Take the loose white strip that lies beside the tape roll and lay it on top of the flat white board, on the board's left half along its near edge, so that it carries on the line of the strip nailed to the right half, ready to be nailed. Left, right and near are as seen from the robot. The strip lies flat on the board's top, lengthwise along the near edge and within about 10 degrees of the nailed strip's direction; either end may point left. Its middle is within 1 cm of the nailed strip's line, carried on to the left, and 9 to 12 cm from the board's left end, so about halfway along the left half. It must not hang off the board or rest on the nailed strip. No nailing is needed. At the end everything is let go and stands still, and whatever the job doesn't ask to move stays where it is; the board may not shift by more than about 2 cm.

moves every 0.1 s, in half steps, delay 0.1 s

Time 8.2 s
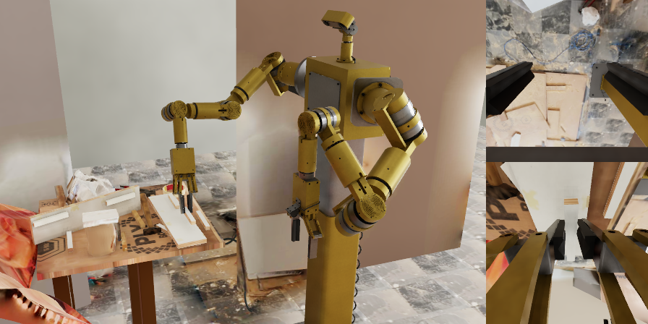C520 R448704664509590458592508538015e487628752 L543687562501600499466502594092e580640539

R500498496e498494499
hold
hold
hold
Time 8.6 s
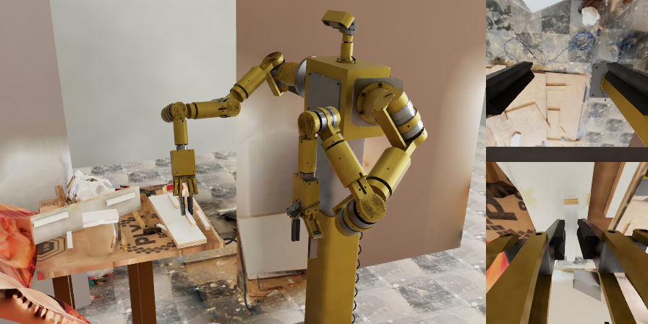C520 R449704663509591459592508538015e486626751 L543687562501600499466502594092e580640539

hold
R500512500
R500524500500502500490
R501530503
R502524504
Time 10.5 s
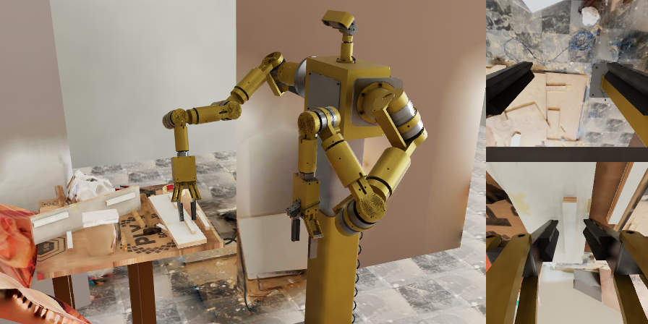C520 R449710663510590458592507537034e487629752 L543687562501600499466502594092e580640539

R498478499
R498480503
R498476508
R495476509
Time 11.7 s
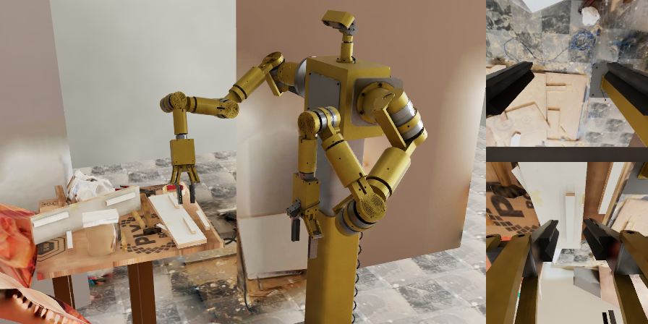C520 R448695667509590458592508537034e485628754 L543687562501600499466502594092e580640539

hold
hold
hold
hold
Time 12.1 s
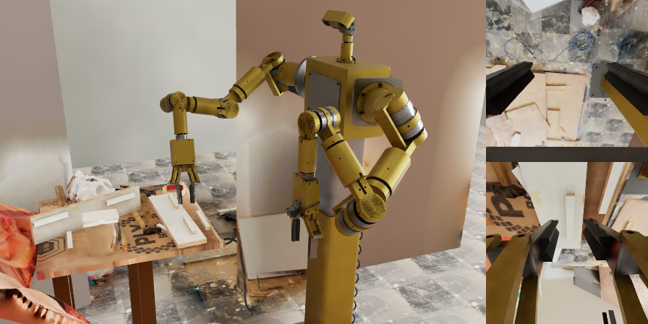C520 R448695667509590458592508537034e484628754 L543687562501600499466502594092e580640539

hold
hold
hold
hold
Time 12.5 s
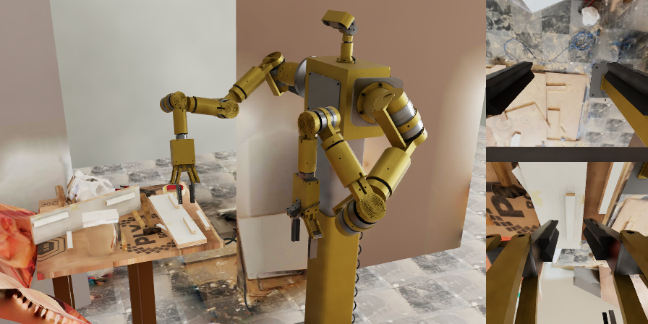C520 R448695667509590458592508537034e484628754 L543687562501600499466502594092e580640539

hold
hold
hold
hold
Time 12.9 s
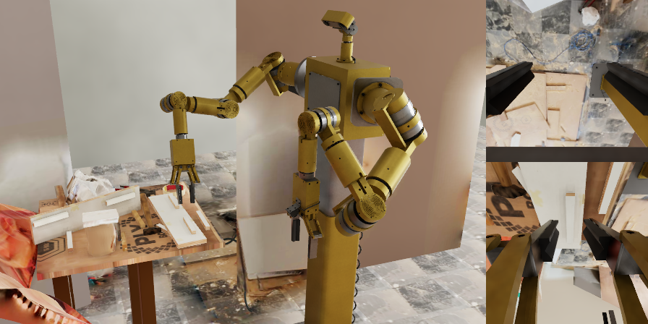C520 R448695667509590458592508537034e484628754 L543687562501600499466502594092e580640539

done
